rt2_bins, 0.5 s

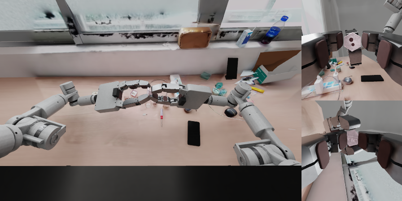R 462 -4 255, -1 97 23, 9 -23 97, 25. L 463 12 266, -5 -94 34, -99 1 -14, 56. Base. Head 0 58. Camera 65 -1 822, 53 0 -85, 0 -100 0

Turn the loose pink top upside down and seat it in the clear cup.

0 128 128 128 128 128 128 193 128 128 128 128 128 128 113 128 128 128 128 128
